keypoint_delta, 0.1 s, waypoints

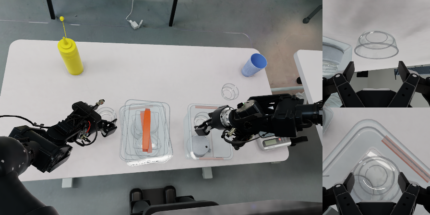R 297 759 241, -17 96 20, 74 0 68, 79. L -74 796 266, 42 70 57, -81 1 59, 87. Camera 851, 16 92 35, 99 -17 0

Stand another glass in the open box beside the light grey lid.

R500541498505499503496500495 L500500500496500503503500498
